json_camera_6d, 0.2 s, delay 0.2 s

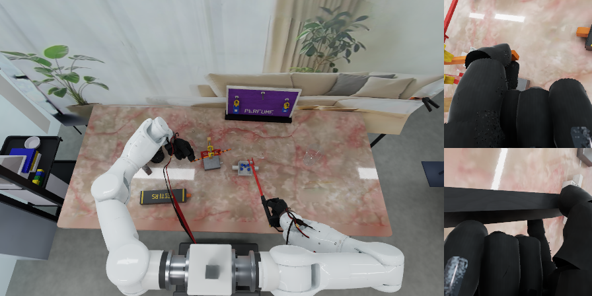R 199 252 1247, -74 -52 43, -37 -23 -90, 24, tips 1 -136 190, 10 -163 184, -26 -133 97, -14 -131 88, 7 -125 77. L -132 53 1258, 73 68 -7, -11 22 97, 6, tips -31 142 187, -29 142 179, -41 124 94, -31 125 85, -12 122 85. Camera 1326, 0 -45 -89
{"right": {"position": [0.199, 0.252, 1.247], "rotation": [-0.564, 0.826, 0.020, -0.366, -0.228, -0.902], "gripper": 0.024, "thumb": [0.001, -0.136, 0.190], "index": [0.010, -0.163, 0.184], "middle": [-0.026, -0.133, 0.097], "ring": [-0.014, -0.131, 0.088], "little": [0.007, -0.125, 0.077]}, "left": {"position": [-0.132, 0.053, 1.258], "rotation": [-0.678, 0.695, -0.239, -0.114, 0.221, 0.968], "gripper": 0.006, "thumb": [-0.031, 0.142, 0.187], "index": [-0.029, 0.142, 0.179], "middle": [-0.041, 0.124, 0.094], "ring": [-0.031, 0.125, 0.085], "little": [-0.012, 0.122, 0.085]}}

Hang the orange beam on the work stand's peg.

{"right": {"position": [0.273, 0.268, 1.251], "rotation": [-0.218, 0.931, 0.291, -0.539, 0.134, -0.832], "gripper": 0.000, "thumb": [0.001, -0.136, 0.190], "index": [0.010, -0.164, 0.184], "middle": [-0.026, -0.133, 0.097], "ring": [-0.014, -0.131, 0.088], "little": [0.007, -0.125, 0.077]}, "left": {"position": [-0.132, 0.056, 1.265], "rotation": [-0.677, 0.696, -0.240, -0.106, 0.231, 0.967], "gripper": 0.000, "thumb": [-0.032, 0.141, 0.188], "index": [-0.029, 0.142, 0.179], "middle": [-0.041, 0.124, 0.094], "ring": [-0.031, 0.125, 0.085], "little": [-0.012, 0.122, 0.085]}}
